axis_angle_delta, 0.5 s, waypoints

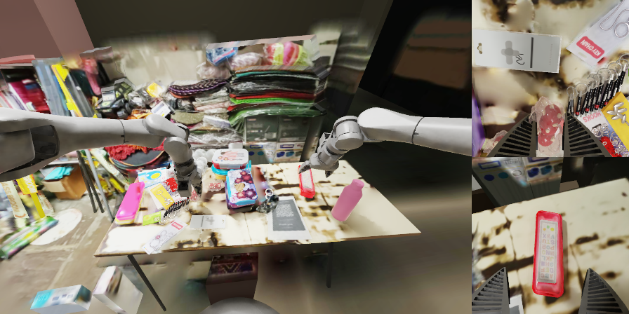R 660 -337 139, 44 -9 -89, -21 -98 0, 111. L 573 213 81, 21 2 -98, -10 100 0, 39. Base. Camera 54 26 684, 80 0 -60, 0 -100 1

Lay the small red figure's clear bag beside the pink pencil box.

right position: 0.0 0.0 0.0; rotation: -0.48 -0.87 0.05 0.1; gripper: 11.2
left position: -9.6 16.4 0.0; rotation: -0.07 0.17 0.98 16.5; gripper: 3.4
